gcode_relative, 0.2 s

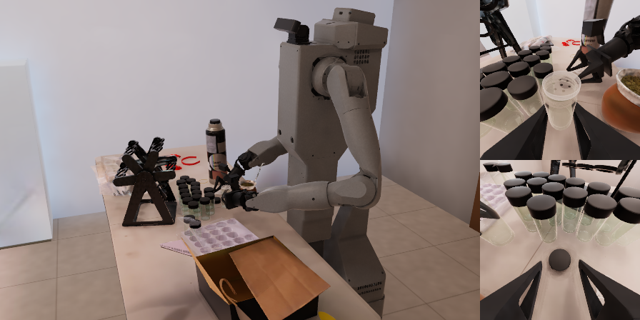R 384 -171 39, 78 33 -54, 39 -92 0, 62. L 397 -33 76, 22 -93 -29, -97 -23 1, 38. Camera 987 1686 914, -33 -88 -34, -93 36 0

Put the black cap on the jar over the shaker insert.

T1 G91 G1 X1.7 Y0.8 Z-0.4 A0.0 B0.0 C0.0 S62.7
T2 G91 G1 X0.0 Y0.0 Z0.0 A0.0 B0.0 C0.0 S25.7
